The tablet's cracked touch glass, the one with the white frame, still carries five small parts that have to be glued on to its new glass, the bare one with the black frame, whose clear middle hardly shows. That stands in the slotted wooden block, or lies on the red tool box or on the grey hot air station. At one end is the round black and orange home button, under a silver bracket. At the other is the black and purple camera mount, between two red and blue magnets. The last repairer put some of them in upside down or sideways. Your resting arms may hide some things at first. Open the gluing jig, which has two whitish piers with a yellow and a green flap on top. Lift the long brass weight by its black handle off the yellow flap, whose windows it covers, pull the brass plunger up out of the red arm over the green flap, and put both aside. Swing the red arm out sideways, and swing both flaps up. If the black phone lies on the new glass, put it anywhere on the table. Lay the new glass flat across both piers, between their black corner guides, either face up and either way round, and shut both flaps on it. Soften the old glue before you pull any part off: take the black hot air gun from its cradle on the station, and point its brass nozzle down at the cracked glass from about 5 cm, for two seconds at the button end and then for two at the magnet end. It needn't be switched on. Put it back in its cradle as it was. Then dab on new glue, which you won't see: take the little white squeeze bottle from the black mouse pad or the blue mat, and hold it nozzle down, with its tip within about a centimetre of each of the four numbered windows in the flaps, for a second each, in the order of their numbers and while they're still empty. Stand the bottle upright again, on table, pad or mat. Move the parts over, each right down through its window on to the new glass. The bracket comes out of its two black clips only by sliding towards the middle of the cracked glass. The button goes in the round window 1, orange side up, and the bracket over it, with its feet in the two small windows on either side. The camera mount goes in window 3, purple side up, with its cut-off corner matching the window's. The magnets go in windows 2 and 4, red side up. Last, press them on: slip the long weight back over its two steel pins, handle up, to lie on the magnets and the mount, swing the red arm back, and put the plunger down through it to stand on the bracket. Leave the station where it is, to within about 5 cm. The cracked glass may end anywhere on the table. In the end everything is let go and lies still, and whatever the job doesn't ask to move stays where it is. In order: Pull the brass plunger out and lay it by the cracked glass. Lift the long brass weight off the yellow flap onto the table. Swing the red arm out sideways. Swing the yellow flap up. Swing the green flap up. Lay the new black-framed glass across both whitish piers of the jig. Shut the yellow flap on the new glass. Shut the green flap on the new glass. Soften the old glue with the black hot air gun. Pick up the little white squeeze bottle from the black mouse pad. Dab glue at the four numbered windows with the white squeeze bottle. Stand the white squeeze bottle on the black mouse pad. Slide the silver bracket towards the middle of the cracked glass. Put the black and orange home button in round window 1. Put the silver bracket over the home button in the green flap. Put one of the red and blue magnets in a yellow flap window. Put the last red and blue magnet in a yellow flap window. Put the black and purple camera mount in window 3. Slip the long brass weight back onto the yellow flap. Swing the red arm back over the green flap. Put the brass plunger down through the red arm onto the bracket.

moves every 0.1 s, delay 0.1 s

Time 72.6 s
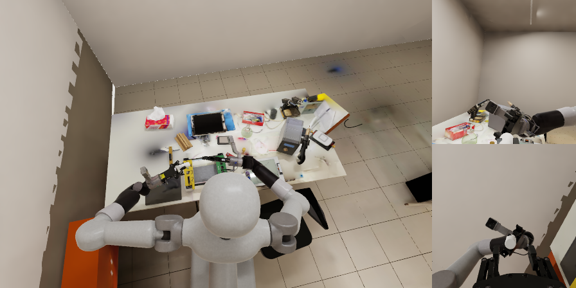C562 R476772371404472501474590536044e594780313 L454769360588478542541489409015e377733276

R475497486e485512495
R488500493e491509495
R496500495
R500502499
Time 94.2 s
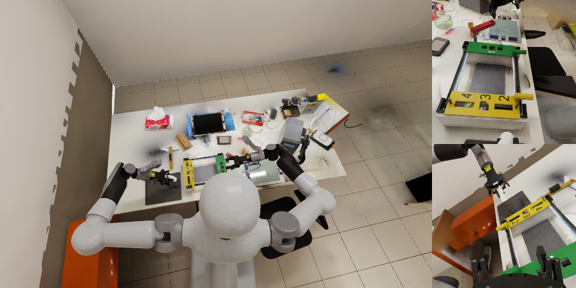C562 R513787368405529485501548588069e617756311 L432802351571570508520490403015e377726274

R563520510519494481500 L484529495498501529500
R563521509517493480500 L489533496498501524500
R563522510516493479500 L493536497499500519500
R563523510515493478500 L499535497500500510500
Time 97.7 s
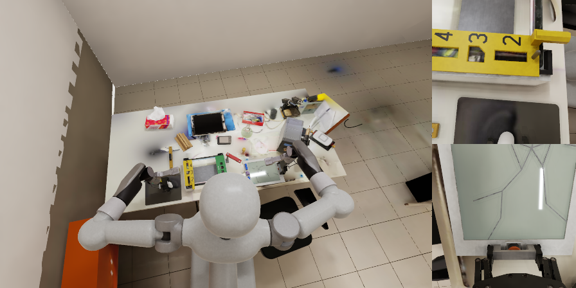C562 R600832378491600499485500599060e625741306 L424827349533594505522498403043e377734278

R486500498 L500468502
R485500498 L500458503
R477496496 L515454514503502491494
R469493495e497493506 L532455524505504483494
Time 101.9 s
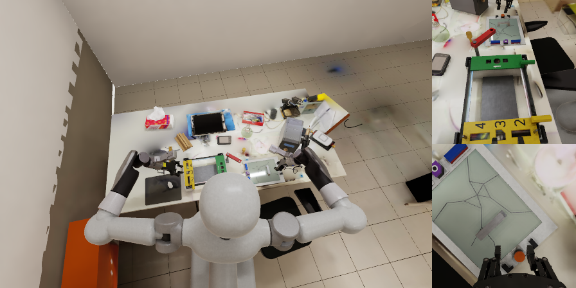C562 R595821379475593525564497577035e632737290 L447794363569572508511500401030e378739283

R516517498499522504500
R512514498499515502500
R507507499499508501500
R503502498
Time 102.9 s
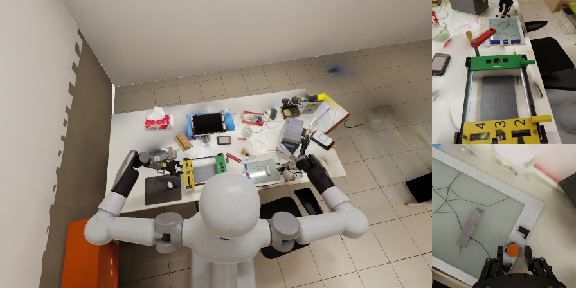C562 R600828378478593530581500559032e633738287 L447794363569572508511500401030e378739283

R499513500
R499508500500500500494
R499503500500500500494
R499500500501500500488
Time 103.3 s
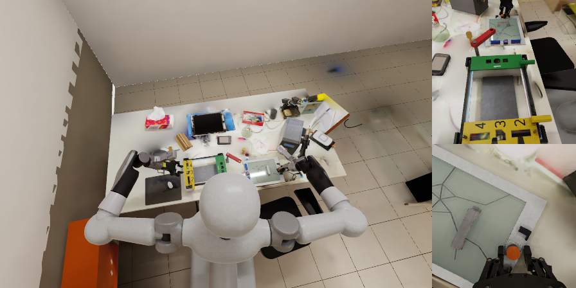C562 R600832378478593530581500559029e633739288 L447794363569572508511500401030e378739283

R499500500501499500488
R499500500500499500488
R500500500500500500489
R500500500500500500494
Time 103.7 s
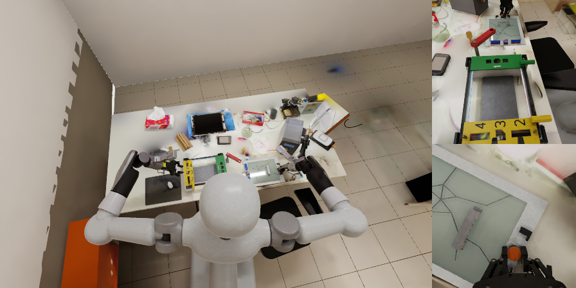C562 R600832378478593530581500559019e633739288 L447794363569572508511500401030e378739283

R500500500500500500494
R500495500500500500494
R500490500500500500504
R490478500500498501500
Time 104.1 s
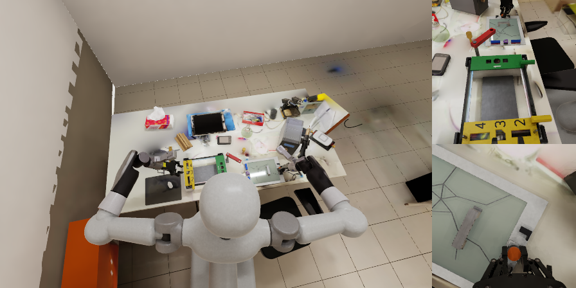C562 R600831378478593530581501559019e633738287 L447794363569572508511500401030e378739283

R480469499500496502500
R462468496500492505500
R449471493499489506500
R441475491498488506500
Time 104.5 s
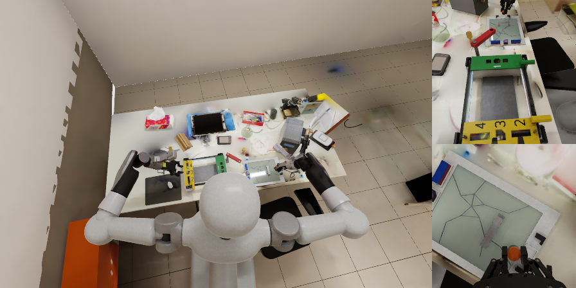C562 R589821375471592526576506565019e633737287 L447794363569572508511500401030e378739283

R438475492499487506500
R437477492499486505500
R437479492499486504500e490513524
R436481493499486503500e487516529
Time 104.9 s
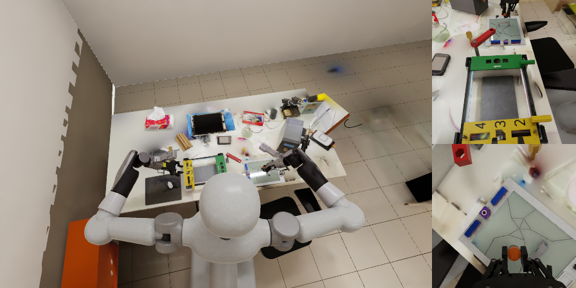C562 R566812372461591517563513577019e631739294 L447794363569572508511500401030e378739283

R435485491499486503500
R434488494500486501500
R434488497502486499500
R433491502504486498500
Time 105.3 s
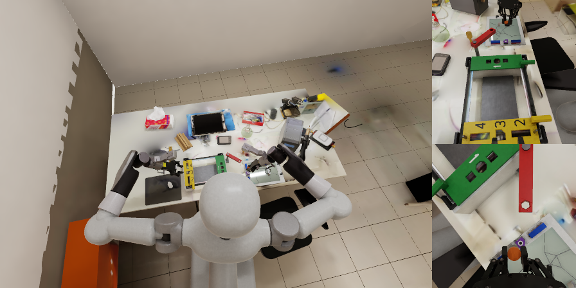C562 R541807369457590508548515587019e623744307 L447794363569572508511500401030e378739283

R434495505505487497500
R435500509507488496500
R435502511508489495500
R449508509506492496500e459491533
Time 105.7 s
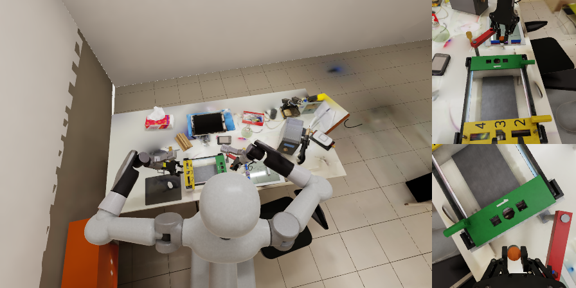C562 R516806371461592508533506594019e609747324 L447794363569572508511500401030e378739283

R465512508505495497500
R484514506503498498500
R493513501
R499509500e499494502
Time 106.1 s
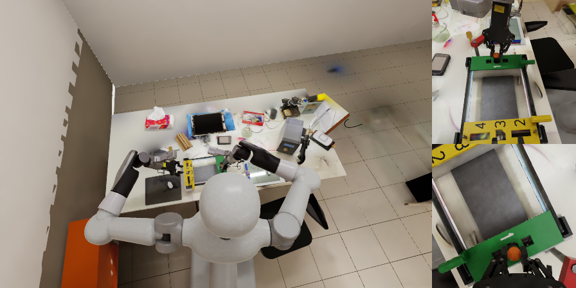C562 R504812374464593510528500596019e598746332 L447794363569572508511500401030e378739283

R499503500e499492502
R501498503
R500498503
R500499502
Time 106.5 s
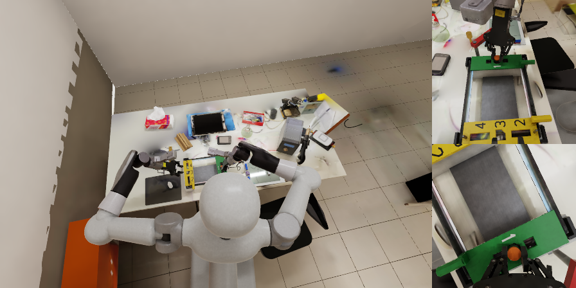C562 R503813374464593510528500596019e598745332 L447794363569572508511500401030e378739283

R500499502
R500499502
R500499502
R500499502
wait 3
R501501500
R502503499
R501505499
R500506499e499489503
R500507498e499486504
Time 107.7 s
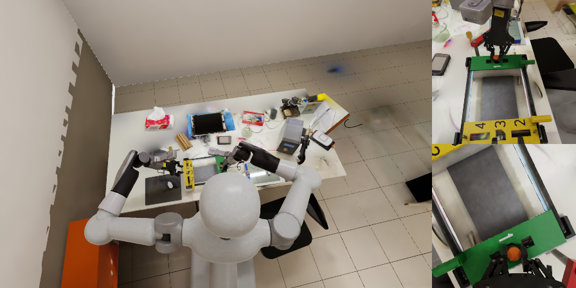C562 R504814374464593511528500596019e598745332 L447794363569572508511500401030e378739283

R501504501
R500502500
hold
hold
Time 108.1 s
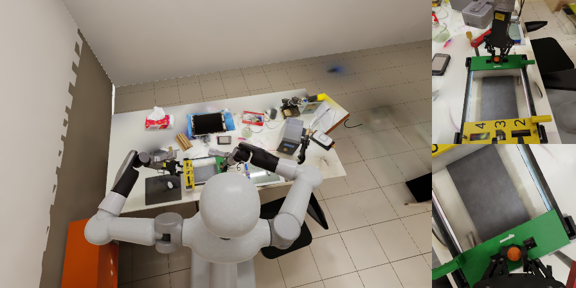C562 R504815374464593511528500596019e598742333 L447794363569572508511500401030e378739283

hold
R500501500500500500514
R500501500500500500509
R500500499500500500505
hold
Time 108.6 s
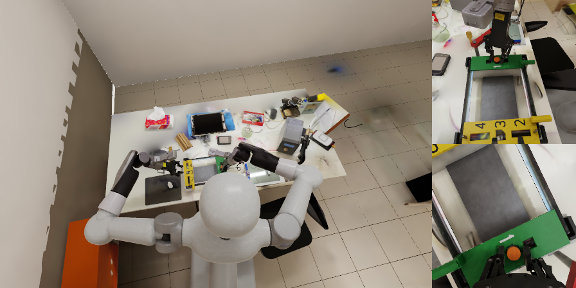C562 R504815374464593511528500596028e598742333 L447794363569572508511500401030e378739283

hold
hold
R500492499
R500484499
R514470496505493501540
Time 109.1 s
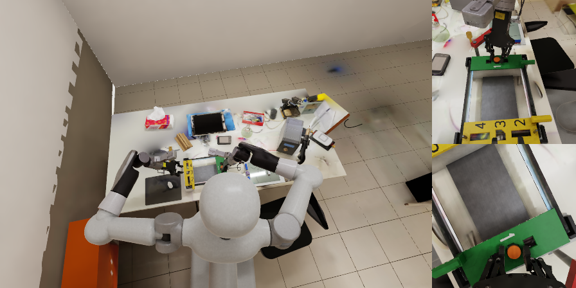C562 R504813374464593511528500596028e601739331 L447794363569572508511500401030e378739283

R530462491510486502540e537460479
R552467496511487502530e549461464
R564476500510489501510
R570493503504493501500
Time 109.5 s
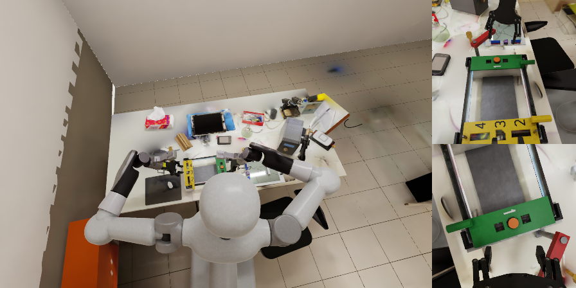C562 R521801371459590515508487599068e613729322 L447794363569572508511500401030e378739283

R570503505500495502500
R569517508496496501500
R567525508494496499500e515513478
R564532507494495498500e508516487
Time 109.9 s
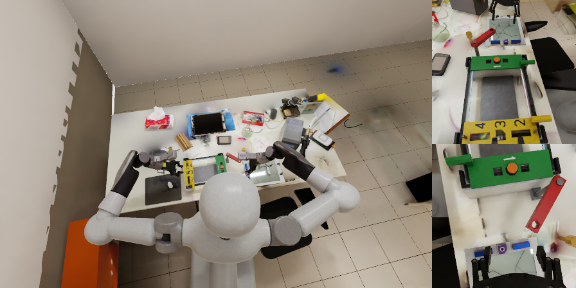C562 R545804372457590509500490599069e624727309 L447794363569572508511500401030e378739283

R561536504494495498500
R560539503495494496500
R560539504495494495500
R546531502496495496500
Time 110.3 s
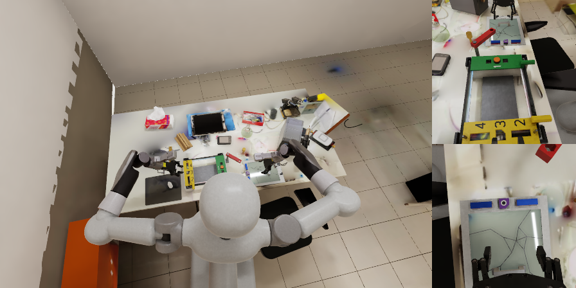C562 R569818374460592499490497599069e626732306 L447794363569572508511500401030e378739283

R532523501498496497500
R515512500
R505505499
hold
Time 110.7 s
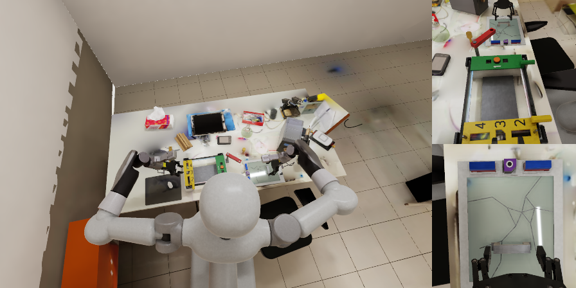C562 R580825375463593495486499599069e625734308 L447794363569572508511500401030e378739283

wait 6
R500506500
R500512500
R500515499
R500514499
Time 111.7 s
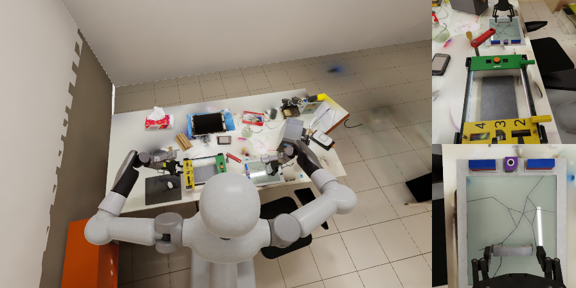C562 R580829375463593495485500599069e624734309 L447794363569572508511500401030e378739283

R500508499499501500494
R500503500500501500494
R500501501500501500488
R500500500500500500488
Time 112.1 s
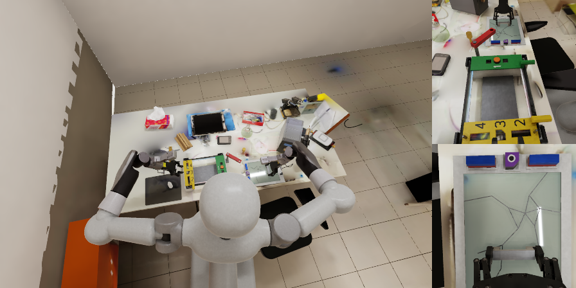C562 R580831375463593495486500599062e624735309 L447794363569572508511500401030e378739283

R500500500500500500488
R500500500500500500488
R500500500500500500494
R500500500500500500494
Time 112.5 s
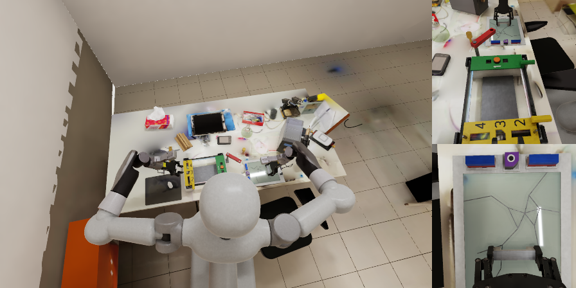C562 R580831375463593495486500599060e624735309 L447794363569572508511500401030e378739283

R500495500500500500494
R500490500500500500504
R493476500501501501500
R485465500502501502500
